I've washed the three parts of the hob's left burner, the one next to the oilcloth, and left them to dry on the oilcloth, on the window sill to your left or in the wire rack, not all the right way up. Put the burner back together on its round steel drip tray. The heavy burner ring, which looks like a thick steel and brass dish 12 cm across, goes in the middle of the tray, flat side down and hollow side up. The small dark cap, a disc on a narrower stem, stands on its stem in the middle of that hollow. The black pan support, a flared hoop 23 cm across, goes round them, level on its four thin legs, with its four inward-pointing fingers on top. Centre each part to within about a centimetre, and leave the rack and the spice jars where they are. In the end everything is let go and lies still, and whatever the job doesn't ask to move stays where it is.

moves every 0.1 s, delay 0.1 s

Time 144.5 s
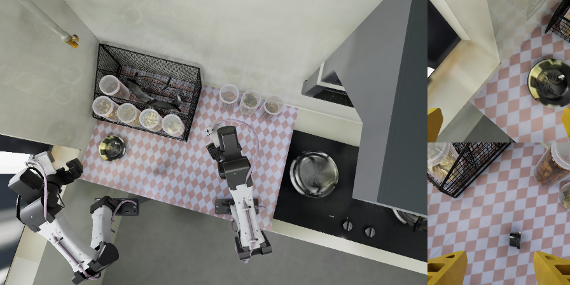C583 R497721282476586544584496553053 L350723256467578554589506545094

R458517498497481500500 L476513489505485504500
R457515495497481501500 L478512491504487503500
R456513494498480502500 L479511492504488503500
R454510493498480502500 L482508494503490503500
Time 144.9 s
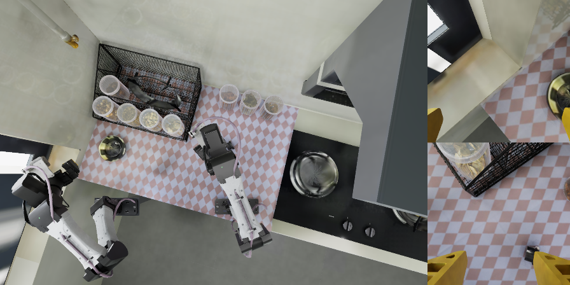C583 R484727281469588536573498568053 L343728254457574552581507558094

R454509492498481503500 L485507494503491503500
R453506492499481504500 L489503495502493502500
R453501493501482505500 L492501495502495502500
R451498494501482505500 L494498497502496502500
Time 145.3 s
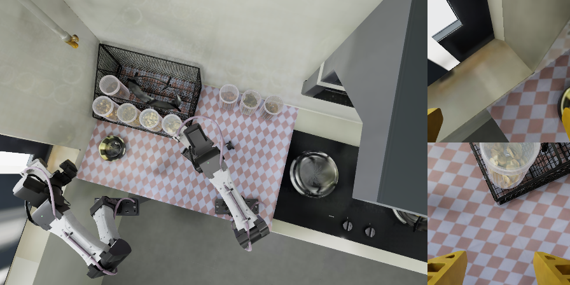C583 R472731279464589528561500579053 L339730253453572550578507562094

R450495495502483506500 L496498498501497501500
R449494496503484507500 L497497498
R450494494503484507500 L497497498
R451497493502484506500 L497497498
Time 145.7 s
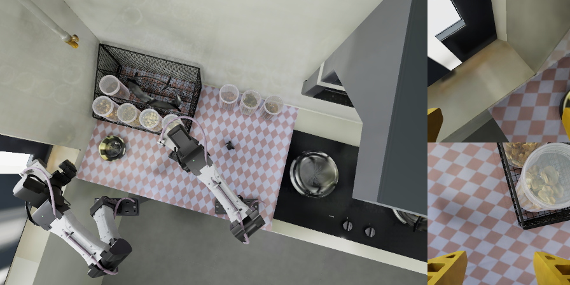C583 R458733277457588521547502588053 L339731253452572550577507563094

R452500493502485505500 L498497499
R452502493502485505500 L498497499
R452502492502486506500 L498497499
R452503492502486506500 L498497499
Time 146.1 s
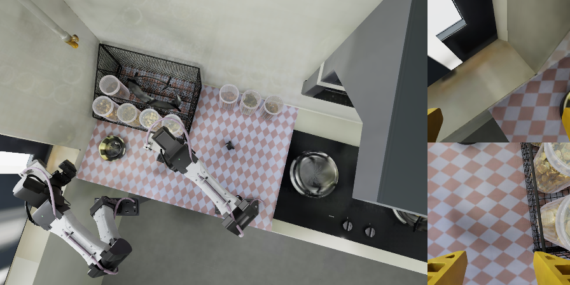C583 R442738274453587515533502595053 L339731253452572550577507564094

R452503492502486505500 L498497499
R452504492502487505500 L498497499
R452505492502487506500 L498497499
R453505493502488506500 L498497499
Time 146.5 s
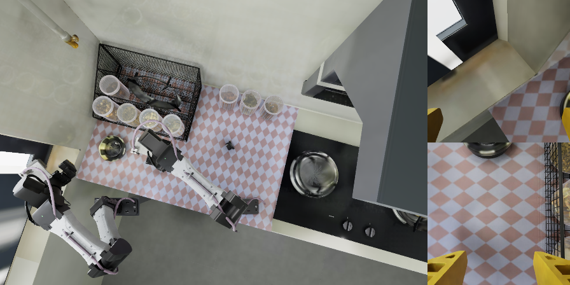C583 R431742272450586510523502597053 L339731253452572550576507564094

R453506493502488505500 L498497499
R452507493502488505500 L498497499
R452507493502488506500 L498497499
R453508494501489506500 L498497499
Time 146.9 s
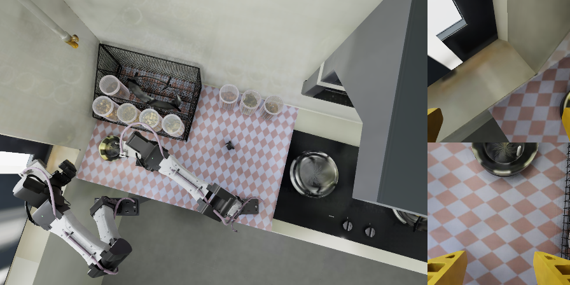C583 R418748271448585506513501599053 L339731253452572550576507564094

R453508494500489506500 L499497499
R453509494500489506500 L499497500
R453509494500489507500 L499497500
R455510493500490507500 L499497500
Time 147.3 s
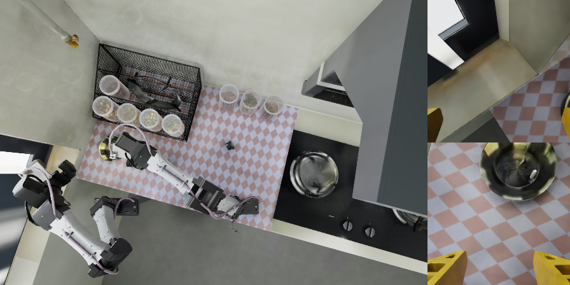C583 R405754270445584501504501600053 L338731252451572549576507565094

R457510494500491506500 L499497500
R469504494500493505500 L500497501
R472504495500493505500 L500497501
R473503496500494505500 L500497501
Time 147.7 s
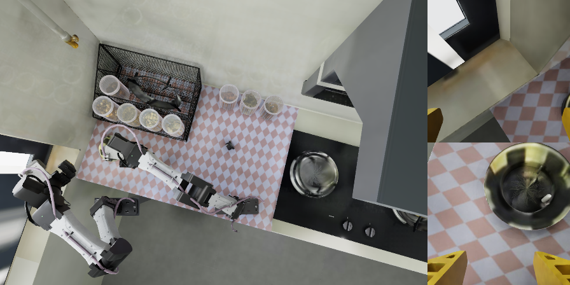C583 R395761270444583497498502600053 L338731252451572549576507565094

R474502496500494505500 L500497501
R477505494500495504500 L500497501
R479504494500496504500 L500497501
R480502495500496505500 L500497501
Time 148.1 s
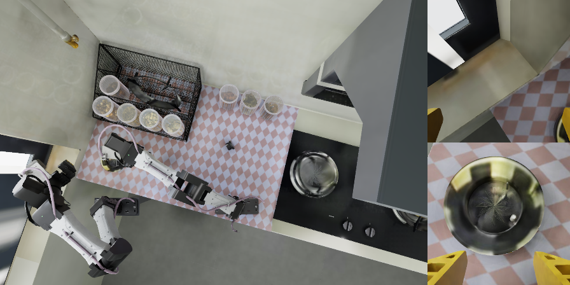C583 R391764270443582496496502600053 L338731252451572549576507565094

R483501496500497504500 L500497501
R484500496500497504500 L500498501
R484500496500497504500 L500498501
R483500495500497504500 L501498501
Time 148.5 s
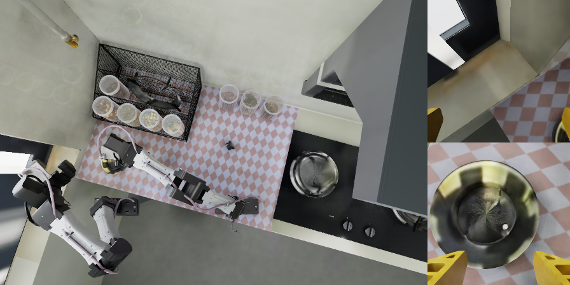C583 R388766270443582496495502600053 L338730252451572549576507565094

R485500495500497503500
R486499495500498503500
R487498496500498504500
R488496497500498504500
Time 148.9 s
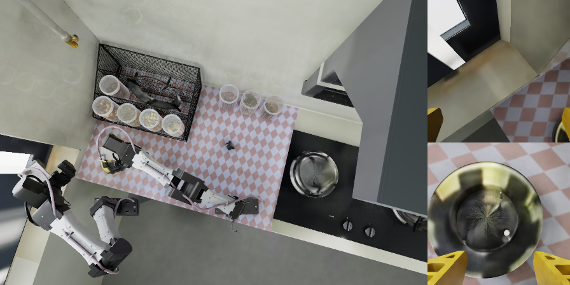C583 R387768269443582496495502600053 L338730252451572549575507565094

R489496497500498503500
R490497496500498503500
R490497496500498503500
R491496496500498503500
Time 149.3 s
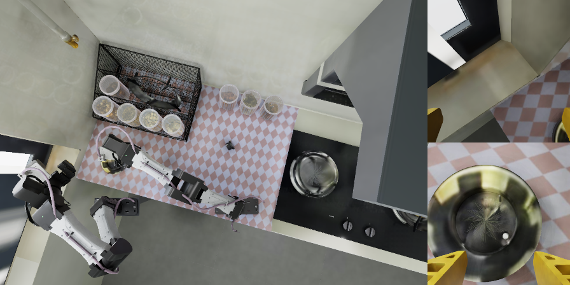C583 R386768270442581496495501600053 L338730252450572549575507565094

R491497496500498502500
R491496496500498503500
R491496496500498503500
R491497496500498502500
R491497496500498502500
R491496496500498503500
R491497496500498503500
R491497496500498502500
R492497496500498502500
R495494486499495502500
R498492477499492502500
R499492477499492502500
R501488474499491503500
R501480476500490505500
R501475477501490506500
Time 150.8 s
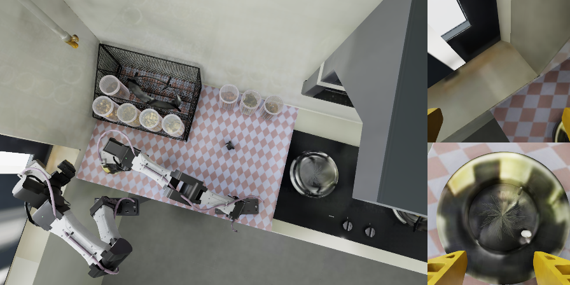C583 R388772264446583491489504599053 L338730252450571549575507565094

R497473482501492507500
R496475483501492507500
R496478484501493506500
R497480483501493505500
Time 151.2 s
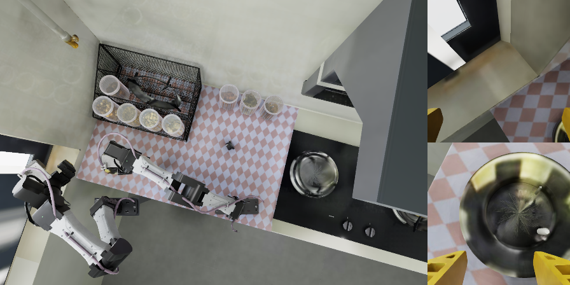C583 R389770260445583488484503599053 L338730252450571549575507565094

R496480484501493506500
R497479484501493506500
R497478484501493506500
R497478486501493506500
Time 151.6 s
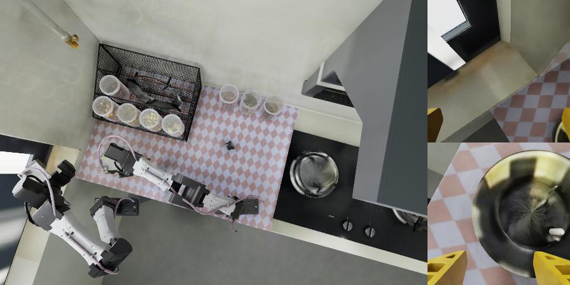C583 R390770257446583487481503598053 L338730252450571549575507565094

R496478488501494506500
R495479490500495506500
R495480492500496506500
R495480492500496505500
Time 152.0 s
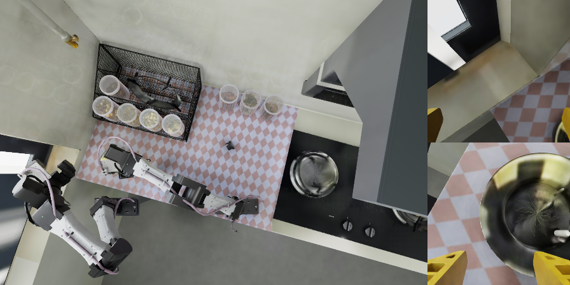C583 R390769256446583486479503598053 L338730252450571549575507565094

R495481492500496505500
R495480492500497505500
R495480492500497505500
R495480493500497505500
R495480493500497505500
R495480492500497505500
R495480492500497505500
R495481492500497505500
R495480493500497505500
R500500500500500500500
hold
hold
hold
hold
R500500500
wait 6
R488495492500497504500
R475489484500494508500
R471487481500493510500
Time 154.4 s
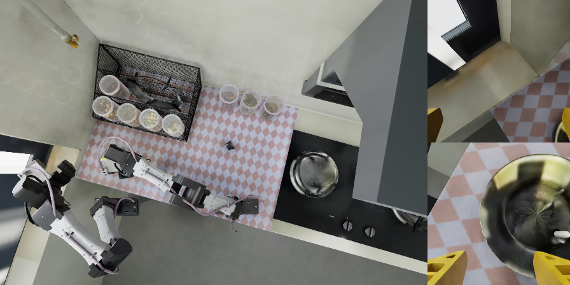C583 R389769256445582486479502598053 L338730252450571549575507565094

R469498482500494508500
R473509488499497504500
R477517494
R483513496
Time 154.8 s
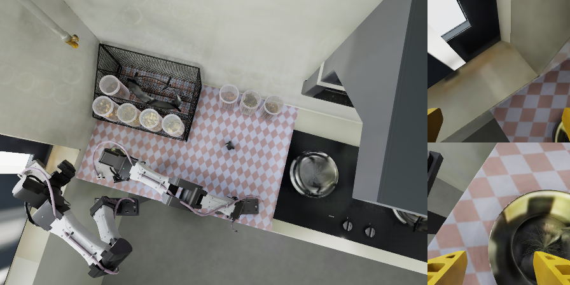C583 R382770252441579484474500596053 L338730252450571549575507565094

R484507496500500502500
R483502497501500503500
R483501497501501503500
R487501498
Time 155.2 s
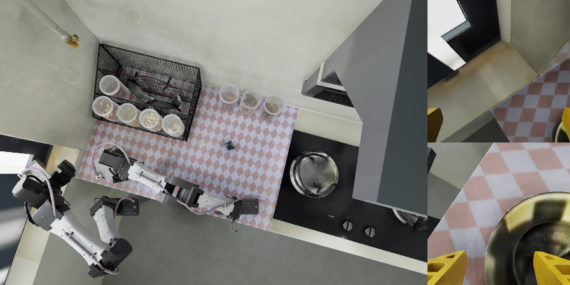C583 R379774252441579484473500596053 L338730252450571549575507565094

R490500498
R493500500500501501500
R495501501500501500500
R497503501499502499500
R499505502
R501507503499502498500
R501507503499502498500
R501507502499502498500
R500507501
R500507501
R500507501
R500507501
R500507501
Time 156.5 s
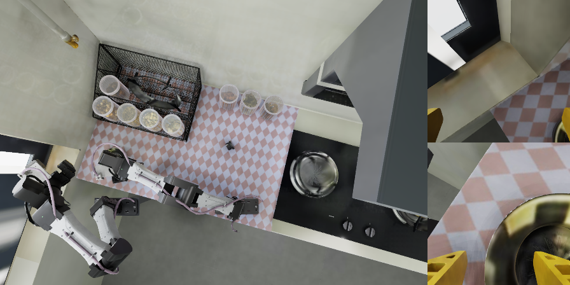C583 R379775252441579484474500597053 L338730252450571549575507565094

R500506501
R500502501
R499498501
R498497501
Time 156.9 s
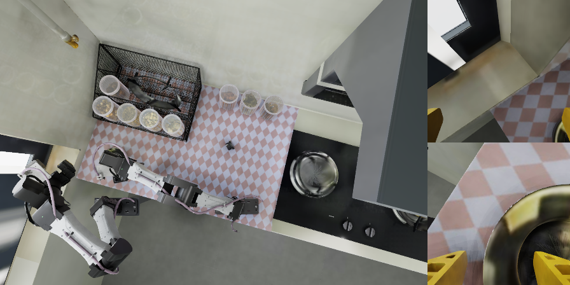C583 R379778252443580484475502597053 L338730252450571549575507565094

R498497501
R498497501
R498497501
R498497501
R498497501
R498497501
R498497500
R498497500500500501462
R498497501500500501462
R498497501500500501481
